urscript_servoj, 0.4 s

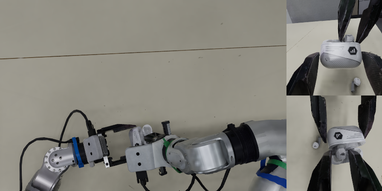R joints -95 -50 69 -45 87 71 -11, 212 0 120, 28 41 -87, 92 16 37, 18. L joints -9 48 -29 -10 -36 -16 -47, 223 31 104, 22 -97 -6, -97 -21 -13, 54. Camera 81 17 940, 28 -1 -96, -4 -100 0
servoj([-1.6543, -0.8721, 1.1978, -0.7777, 1.5155, 1.2455, -0.1870]) # right
rq_move(198) # right
servoj([-0.1639, 0.8328, -0.5098, -0.1754, -0.6262, -0.2777, -0.8217]) # left
rq_move(86) # left

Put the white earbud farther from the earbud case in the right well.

servoj([-1.6605, -0.8682, 1.1971, -0.7777, 1.5157, 1.2474, -0.1865]) # right
rq_move(156) # right
servoj([-0.1609, 0.8315, -0.5078, -0.1764, -0.6256, -0.2817, -0.8178]) # left
rq_move(216) # left
